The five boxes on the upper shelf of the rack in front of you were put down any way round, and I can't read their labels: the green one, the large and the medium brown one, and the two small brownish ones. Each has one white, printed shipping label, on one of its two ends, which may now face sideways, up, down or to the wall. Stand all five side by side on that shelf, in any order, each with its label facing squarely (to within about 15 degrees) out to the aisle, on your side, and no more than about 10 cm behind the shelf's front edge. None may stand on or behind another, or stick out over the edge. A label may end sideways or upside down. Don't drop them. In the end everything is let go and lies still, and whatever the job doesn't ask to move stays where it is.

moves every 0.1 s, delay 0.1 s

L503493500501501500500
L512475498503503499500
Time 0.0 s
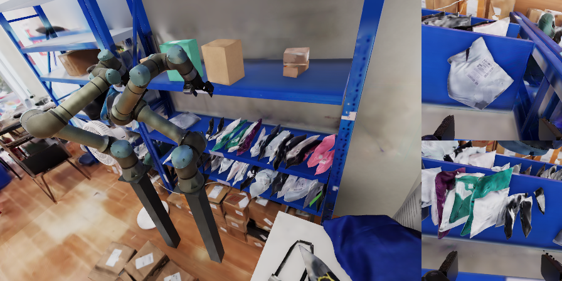C537 R469627516519587545408500539088 L352630592516589543408498538087

L524448496506506498500
L533423490508509497500
L537407484510512495500
L535398477511513494500
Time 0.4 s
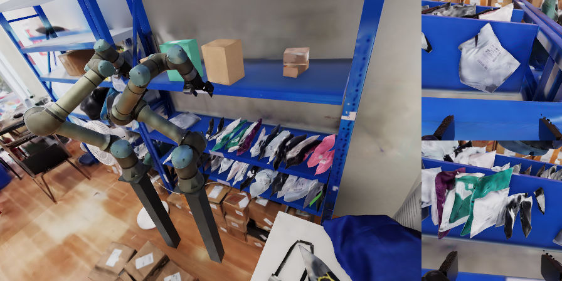C537 R469627516519587545408500539088 L361610589522585548411497546087

L529396471511513493500
L520399468510513492500
L511410469508512491500
L504424473506511492500
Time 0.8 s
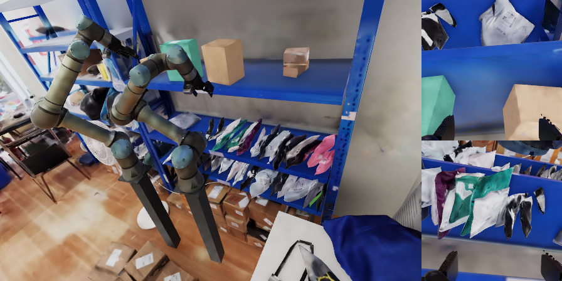C537 R469627516519587545408500539088 L370577580536576554419497558087

L500443479505508494500
L499465488503505496500
L499485495501502498500
L499496499
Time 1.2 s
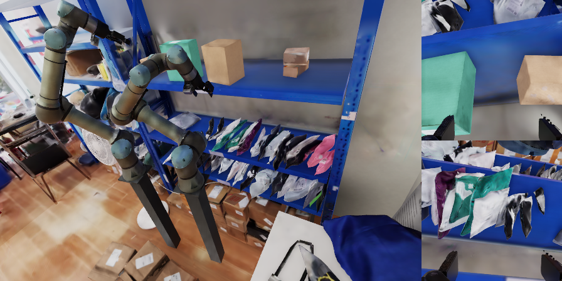C537 R469627516519587545408500539088 L371553572549569554426500567087

hold
hold
hold
R502495500
R508479499502503499500
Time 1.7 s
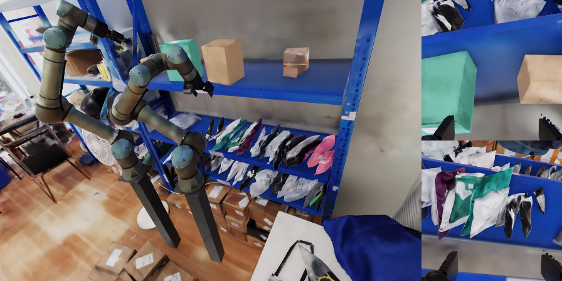C537 R469627516519587545408500539088 L371553572549569554426500567087

R516457498503506498500
R524438497505509497500
R530425495506510497500
R535417492508512496500
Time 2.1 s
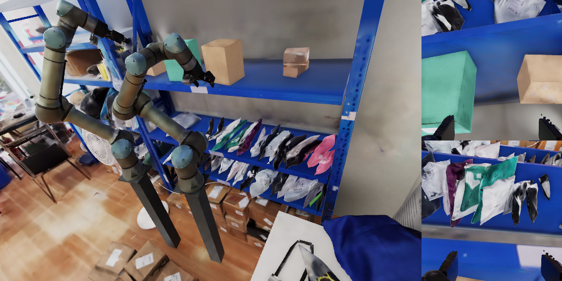C537 R475611515525584547411501546088 L371553572549569554426500567087

R538413489508513496500
R539415486508513495500
R538422484507512496500
R535431482506511495500
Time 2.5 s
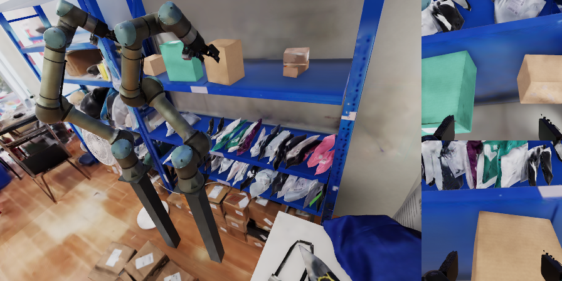C537 R487583512536579550419501558088 L371553572549569554426500567087

R530443483506510496500
R523457485504508497500
R514475491503505498500
R506490496
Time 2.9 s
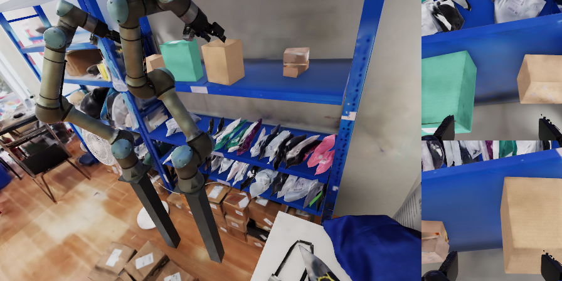C537 R499559506547573550427500569088 L371553572549569554426500567087

R501498499
R500499501
hold
hold
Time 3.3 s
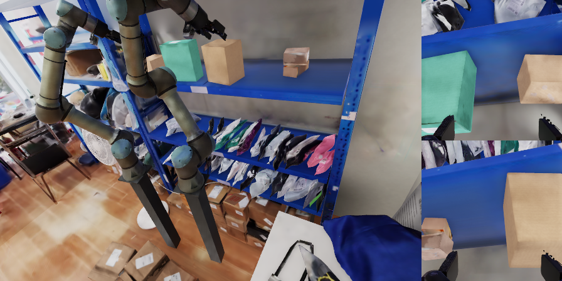C537 R500558505549572550428500570088 L371553572549569554426500567087

hold
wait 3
R496502505501501504500 L502503502496496500500
R492503509503501508500 L505506504492492500500
R490504512504502511500 L507509505490490500500
